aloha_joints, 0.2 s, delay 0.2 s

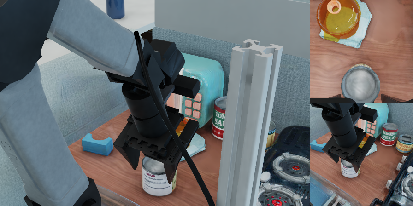R joints 4 74 35 -27 -1 0, 234 17 55, 40 4 -91, 7 -100 -1, 74. Camera -224 -315 511, 71 51 -48, 58 -81 0
[0.067, 1.292, 0.618, -0.478, -0.009, -0.002, 1.00]

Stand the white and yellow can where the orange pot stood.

[0.070, 1.422, 0.659, -0.379, -0.008, -0.001, 1.00]
